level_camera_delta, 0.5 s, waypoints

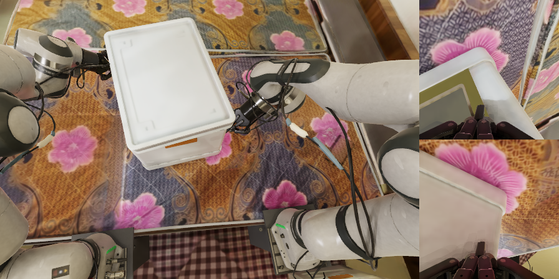R 119 764 346, -58 75 -32, 63 17 -75, 0. L -355 766 637, 60 73 32, 2 -41 91, 0. Camera 925, 6 93 37, 100 -7 0

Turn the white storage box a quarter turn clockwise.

R454468447478520497501 L544472555516511501501
